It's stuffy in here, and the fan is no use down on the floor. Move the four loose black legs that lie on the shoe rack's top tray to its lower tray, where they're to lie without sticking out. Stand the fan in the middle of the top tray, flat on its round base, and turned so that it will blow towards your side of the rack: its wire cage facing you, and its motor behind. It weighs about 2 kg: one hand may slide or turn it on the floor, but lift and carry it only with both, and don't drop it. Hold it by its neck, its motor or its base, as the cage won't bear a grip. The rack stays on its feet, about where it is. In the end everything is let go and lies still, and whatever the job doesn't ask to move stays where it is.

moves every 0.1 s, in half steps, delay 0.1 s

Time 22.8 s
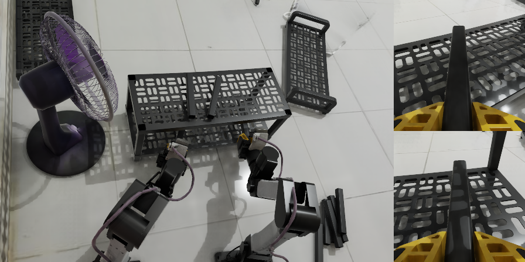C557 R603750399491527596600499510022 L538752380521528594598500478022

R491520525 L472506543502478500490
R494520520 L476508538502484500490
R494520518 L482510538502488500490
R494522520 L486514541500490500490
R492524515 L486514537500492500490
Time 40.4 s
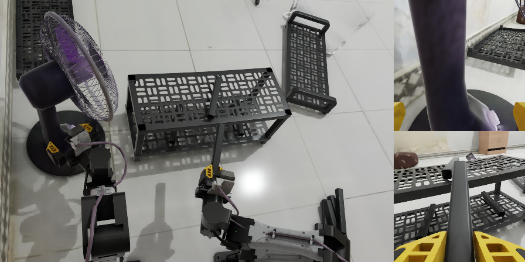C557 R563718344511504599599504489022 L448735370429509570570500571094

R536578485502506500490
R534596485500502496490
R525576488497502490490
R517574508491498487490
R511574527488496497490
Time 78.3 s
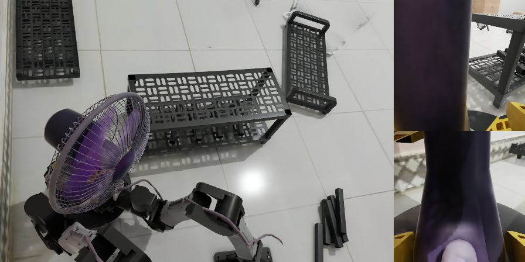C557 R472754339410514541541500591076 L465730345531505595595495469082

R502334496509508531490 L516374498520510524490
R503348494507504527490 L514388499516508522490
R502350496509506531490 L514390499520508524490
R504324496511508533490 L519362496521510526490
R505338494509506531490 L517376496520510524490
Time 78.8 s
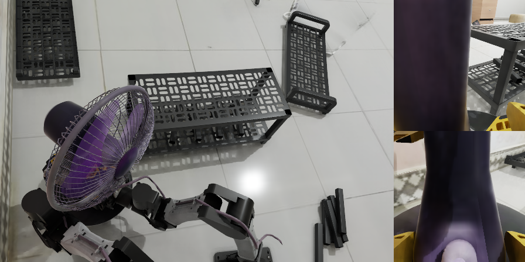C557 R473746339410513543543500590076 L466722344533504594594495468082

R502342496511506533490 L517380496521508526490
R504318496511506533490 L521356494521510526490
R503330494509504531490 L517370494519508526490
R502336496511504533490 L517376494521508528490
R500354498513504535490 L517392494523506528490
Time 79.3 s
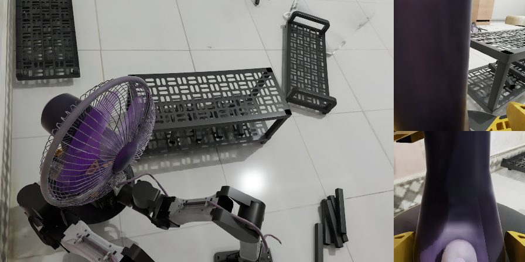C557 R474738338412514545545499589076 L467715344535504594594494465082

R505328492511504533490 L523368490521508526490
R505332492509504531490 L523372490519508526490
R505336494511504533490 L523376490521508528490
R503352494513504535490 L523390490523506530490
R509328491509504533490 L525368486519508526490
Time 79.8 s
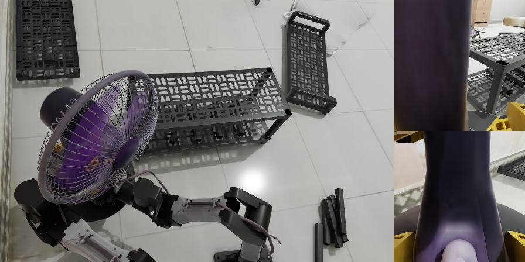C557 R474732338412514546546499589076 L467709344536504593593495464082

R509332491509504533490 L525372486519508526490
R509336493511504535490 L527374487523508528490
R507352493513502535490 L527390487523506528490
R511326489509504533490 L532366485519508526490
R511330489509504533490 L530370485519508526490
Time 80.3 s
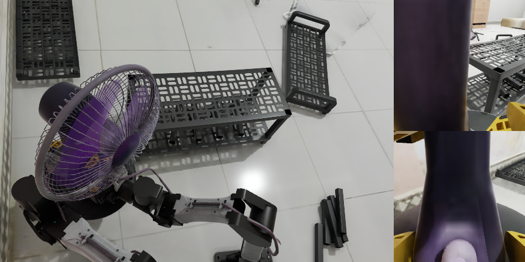C557 R474727338413514547547499588076 L467704344537504593593494463082

R511334491511504535490 L530374485523508528490
R511356491511502533490 L530394483521506528490
R515330487509502531490 L536372482519508526490
R515332487507502533490 L536372482519508526490
R513336489511502535490 L534376481521508528490
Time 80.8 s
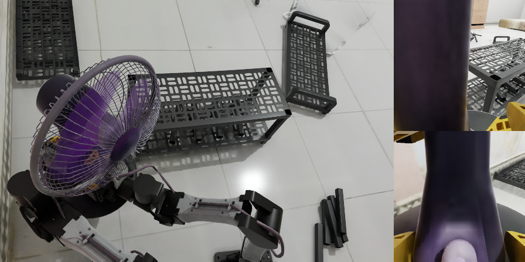C557 R474721338414514548549499587076 L468697344539504592592494461082

R513358489511502533490 L534396481521506528490
R520334486507502531490 L538374478519508526490
R520336486507502531490 L538376480519508526490
R517340488509502535490 L538380480521508528490
R525324490509504533490 L548362481521510528490
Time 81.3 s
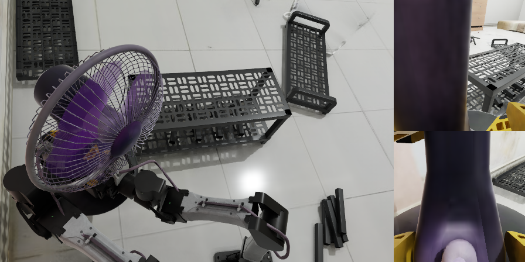C557 R475713338414513549550498587076 L468690344540503592592495460082

R525338488507504531490 L546378481519508526490
R525344490509504533490 L542384480521508528490
R533326493509506533490 L552366481519510528490
R533340491507506531490 L550380483518510526490
R531348493509506533490 L548386483521510528490
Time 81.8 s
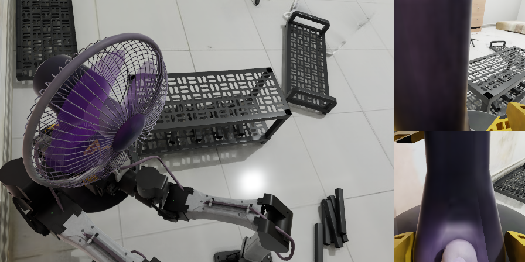C557 R475705338415513551551499586076 L469682344541504591591495459082

R550338505509508533490 L565378492523512526490
R546352505507508529490 L561394492520512522490
R542356500507506531490 L558396488522510524490
R552338505509506533490 L567378491524510524490
R550348503509506531490 L563388490522508522490
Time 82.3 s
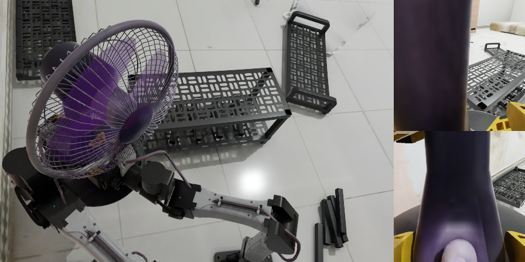C557 R479699340417513554554498584076 L473675346545503589589495455082

R544354500509504533490 L558394484524508524490
R556360508511504533490 L567398493524508522490
R574360524509508531490 L586398509524512521490
R570364519509508531490 L578400504524510521490
R561368508511506531490 L567404493526508519490
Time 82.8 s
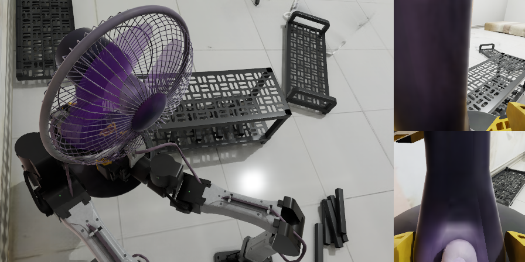C557 R485694345420513558559499581076 L479670352550503587587496451082

R569374515513506531490 L573410497526508517490
R589376531515510532490 L591414513527512515490
R578378520515508532490 L578414504525510513490
R567378509515506532490 L563416494525508511490
R573376513517506532490 L568414499527508509490
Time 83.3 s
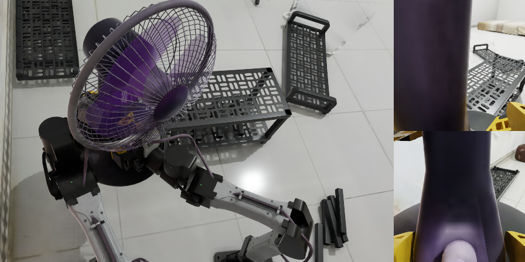C557 R493693352423513562563500578076 L488669359554503584584498446082

R594374528519510532490 L587412513527514509490
R581374516519508532490 L574412501527512509490
R568372505521506532490 L559410490527508507490
R573372509521506530490 L563406494529508507490
R570372505521506530490 L561406490529510507490
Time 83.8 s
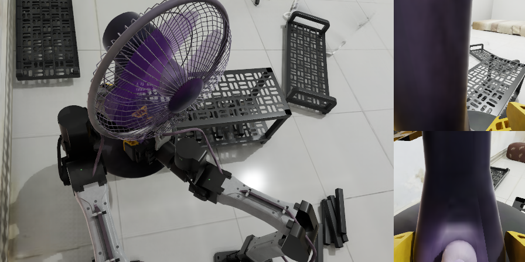C557 R501693359426514566566500575076 L496669366558504582582498442082

R579372512523508530490 L572402499530512505490
R573374509523508530490 L565402492530510505490
R585374519525510529490 L578398504532514503490
R570374507525508529490 L559398490532510503490
R575374512527508529490 L567394495532512501490
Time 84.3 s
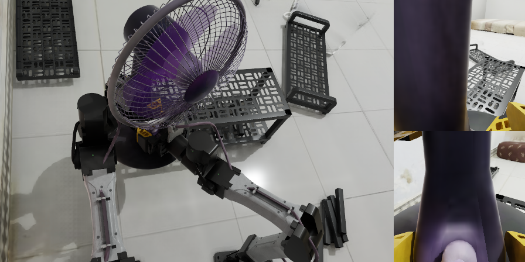C557 R510694367430514570571500571076 L506670374562504578578498438082

R572372507527508529490 L561392488532510501490
R583372516527510527490 L576388500534514501490
R570372503528508525490 L560388486534510499490
R576372508530508525490 L565386490534512499490
R572372505530508525490 L560386486534512499490
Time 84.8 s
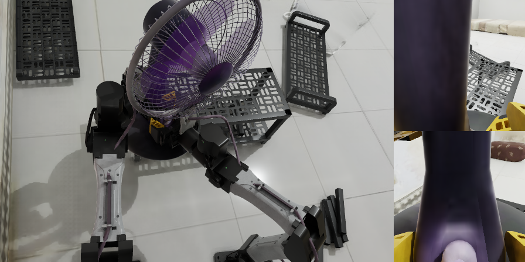C557 R518694374433514573574500567076 L514670382566504575575498434082

R583374514530510525490 L575382497534514497490
R589376519532512523490 L580382502534516497490
R574374505532508523490 L563380488534512497490
R561372494532506521490 L551378477535510495490
R568370503534508522490 L556372480537512496490
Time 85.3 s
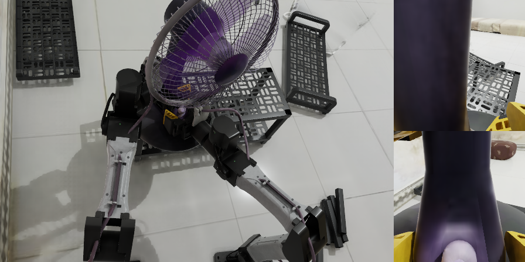C557 R528695382438515577578501562076 L525671391571505571571498429082

R561368496534506522490 L549370475537510496490
R570370505534508520490 L560370486537512494490
R562370502534508520490 L552370481537512494490
R573372513534510518490 L565368492537514494490
R578374520537510516490 L568366499537514492490
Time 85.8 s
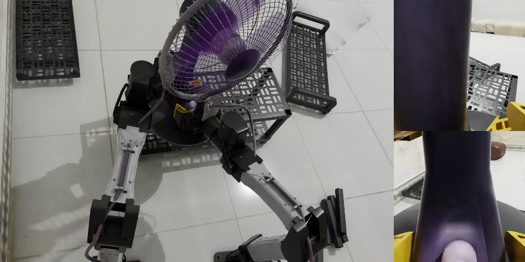C557 R537695389443514581582501558076 L534671397575505566566498425082

R569374515537506516490 L559366494537512492490
R564376519535506516490 L555366495535510491490
R564376523535504514490 L554366499533510491490
R555376518535502514490 L541364494535508489490
R532372501537498512490 L519360476537504490490
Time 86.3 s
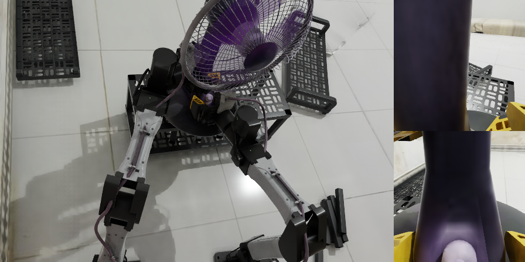C557 R551696398451514586587501549076 L549672407581505558559498419082

R512364485537496512490 L501354454537500490490
R506356479539494512490 L491344445539498490490
R506352477541496512490 L492342443541500488490
R506352477541496512490 L492342443541500488490
R506352477541496512490 L492342443539500488490
R506352477541496512490 L492342443541500488490
R506354477541496512490 L492342443541500488490
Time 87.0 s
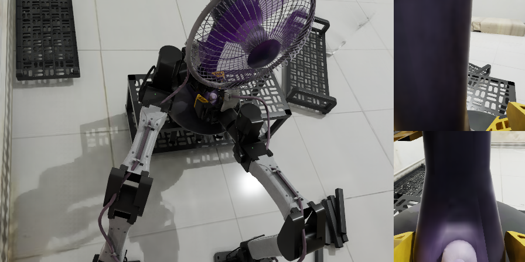C557 R553698400452515587588502548076 L552674409582506557558496418082

R506358477539496512490 L492346443539500490490
R504368476535496512490 L492352443537500490490
R505376474533494513490 L491360445535500489490
R505380474531494513490 L493366445533500491490
R503380474531494513490 L493366445533500491490
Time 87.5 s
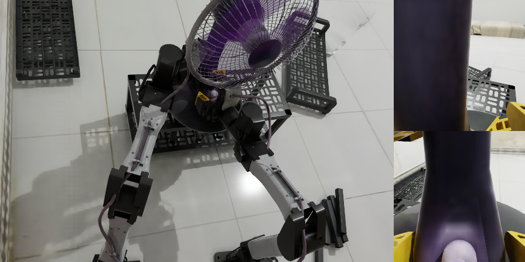C557 R553695401452512587588499548076 L552671409582503557558499418082

R500500500500500500490 L500500500500500500490
hold
R502492500 L500492498
R504478498508500501490 L503476490508502499490
R507460495514502499490 L502456482514502499490
R507456493516502500490 L502450480516500498490
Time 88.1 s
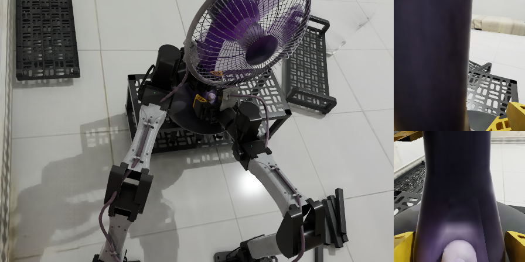C557 R552700402452518586587503549076 L551676411581508558558493419082

R507456493516502500490 L502450480516502498490
R513444493528500503490 L492438477527502495490
R519432492539500508490 L482424474537504492490
R523422492537500508490 L491416473537504492490
R521412488531498509490 L495406473531504493490
R529412493525500511490 L502406480527504495490
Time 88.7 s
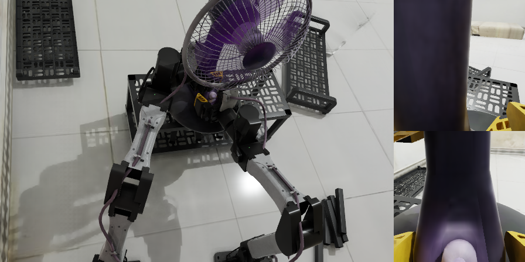C557 R554700403454511588588498547076 L552676412583502556556497417082

R536412498523502510490 L512406485526506497490
R544414504523502510490 L521406492526508497490
R545414509523504510490 L521406494529508495490
R541418510523502508490 L517410496529508495490
R535420512521502508490 L511412495529506495490
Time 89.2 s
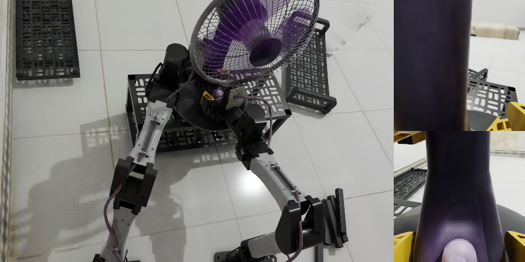C557 R560700406457510590590497543076 L558676415585502553553496415082

R523432506519500508490 L503422492526504497490
R516440504519498508490 L495432491526502497490
R510460501516498506490 L491452493522502498490
R510474501512498505490 L490468495518502500490
R508480499508498505490 L490476497514502499490
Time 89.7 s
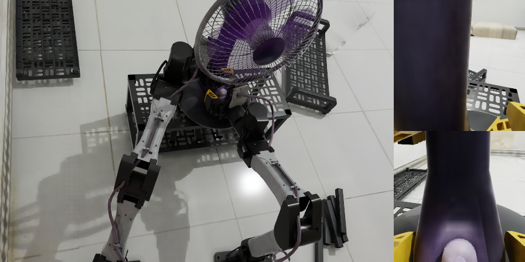C557 R563701409459510590591498542076 L561677418586502551551496414082

R508490497506498505490 L492486499512500499490
R508496497504498502490 L492494501508502501490
R508502497502498502490 L492500503506502501490
R508506497500498502490 L494504503506502501490
R508510497 L493510505
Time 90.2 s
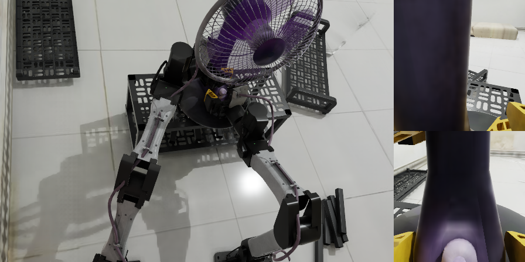C557 R563701410458509590591498542076 L561677418586502552552497414082

R508516497498500502490 L493516507502502502490
R508520497496500502490 L493522507
R509524495 L493524509
R509524495 L493524509
R509524495 L493524509
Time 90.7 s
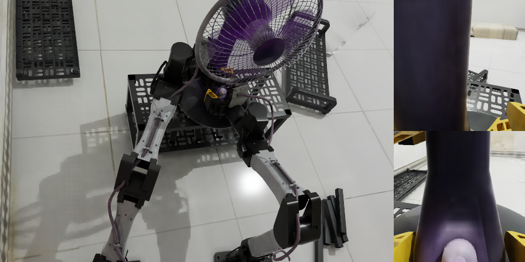C557 R563701410458509590591498542076 L561677418586501552552497414082

R508522497 L493524509
R509522495 L493524509
R508520497494498499490 L491522509
R508520497494498499490 L491522509
R508520497 L491522509
R508520497 L491522509
R506546497486500499490 L500518502498502502490
R506574499478502498490 L508514497496504500490
R508572499480502498520 L508514497496504500514
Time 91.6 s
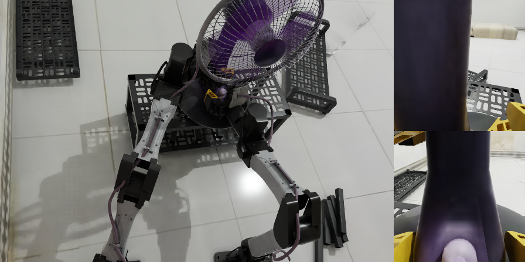C557 R563702410458509590591499542076 L562678418586501551551498414082

R508570499480500498520 L506514497496504500513
R508570499480500496516 L504512498496502500511
R506574499478500496500 L504514498494502499500
R502574498478500496500 L506514499494502499500
R504574498478502496500 L506516499492504499500
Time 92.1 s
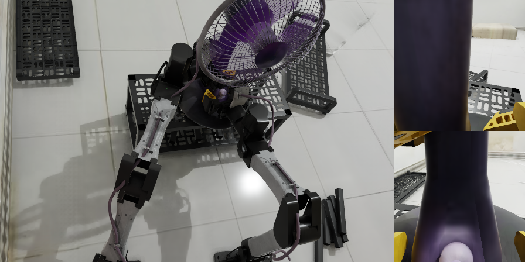C557 R563701410458508590591499542094 L562677418586501551551499414093

R515566475480502496500 L481510486494506499500
R527558452482502496500 L458504474494508499500
R537544431484502496500 L436494461494512499500
R540534426486500497500 L420466452500510498500
R535538429486500497500 L415452449504510496500
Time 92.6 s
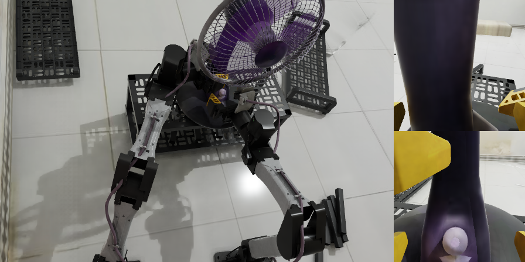C557 R567697403459505591591498541094 L557682416588503547547496412094

R531546433484500496500 L417448449506510497500
R528554441482500496500 L435452447504512496500
R525556450482500496500 L457456443502516496500
R520560462480500496500 L472460443502518496500
R513572475478498498500 L483464450500516498500
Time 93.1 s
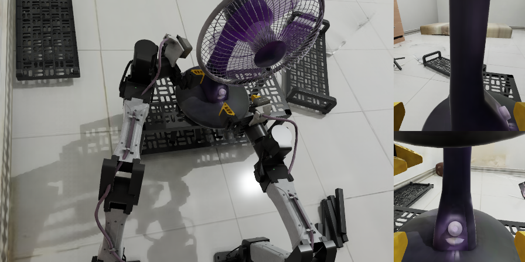C557 R574687389459497591591495541094 L539677413588500548548500412094

R510578483476500498500 L487468452498512498500
R509582487474500497500 L490468455498510498500
R509582489474500497500 L490468457498510498500
R511580491476500498500 L492468459498508498500
R509582493474500497500 L492472461498508498500
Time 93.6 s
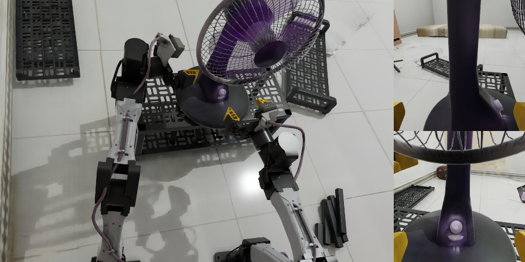C557 R576684384459495591591493541094 L534674410589500545545501411094

R509584495472500497500 L494472461496508498500
R507584495474500497500 L494474463496508498500
R506582497474500497500 L498474464496506498500
R504586502474500497500 L501476466496506498500
R503588508472502497500 L505476468496506496500
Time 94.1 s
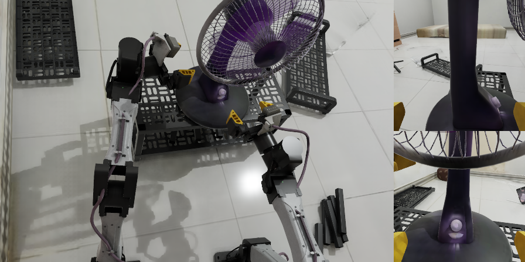C557 R577683381458494591591493541094 L531673409589499545545502411094

R503590510472502497500 L507478471496506496500
R503590510472502497500 L507480471496506498500
R503588510474502497500 L507480471496506498500
R503588510474502499500 L507478471496506498500
R503588510474502499500 L507478471496506498500
R503586510474502499500 L507478471496506498500
